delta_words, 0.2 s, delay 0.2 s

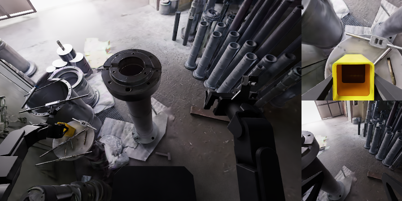R 245 384 262, -1 37 93, 100 4 -1, 99. L -481 707 233, 5 91 40, 99 0 -13, 50. Base. Camera 784, 0 86 50, 100 0 0

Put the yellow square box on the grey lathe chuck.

L right 6 up 14 away 8 tipnear 1 tipright 1 close 40
